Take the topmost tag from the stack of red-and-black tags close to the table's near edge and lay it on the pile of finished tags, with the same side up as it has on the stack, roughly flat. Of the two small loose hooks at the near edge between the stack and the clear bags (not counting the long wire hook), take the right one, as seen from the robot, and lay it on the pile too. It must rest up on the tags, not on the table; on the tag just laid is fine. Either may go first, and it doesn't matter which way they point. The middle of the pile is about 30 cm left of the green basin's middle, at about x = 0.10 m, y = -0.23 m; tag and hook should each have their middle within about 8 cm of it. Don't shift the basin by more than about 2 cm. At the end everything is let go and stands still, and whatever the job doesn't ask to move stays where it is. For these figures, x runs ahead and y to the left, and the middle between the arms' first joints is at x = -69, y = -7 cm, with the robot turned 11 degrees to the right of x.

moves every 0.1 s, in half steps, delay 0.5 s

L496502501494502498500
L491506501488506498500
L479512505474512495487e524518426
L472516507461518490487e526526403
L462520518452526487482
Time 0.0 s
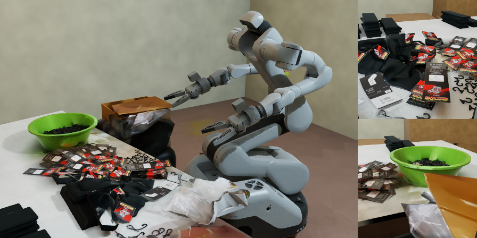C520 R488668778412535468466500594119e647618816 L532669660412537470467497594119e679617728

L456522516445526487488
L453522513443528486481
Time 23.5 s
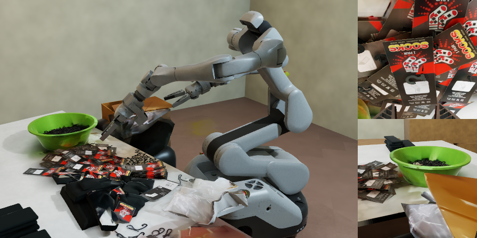C520 R488668778412535468466500594119e647618816 L415677681433574497504500400040e543580652

hold
hold
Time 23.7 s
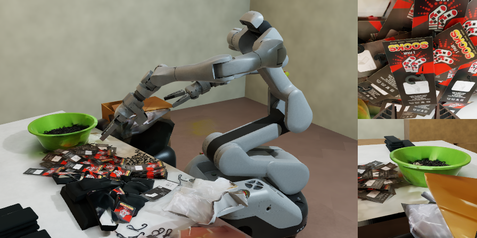C520 R488668778412535468466500594119e647618816 L415677681433574497504500400040e543580652

hold
hold
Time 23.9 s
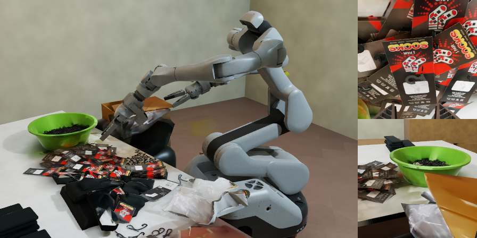C520 R488668778412535468466500594119e647618816 L415677681433574497504500400040e543580652

done
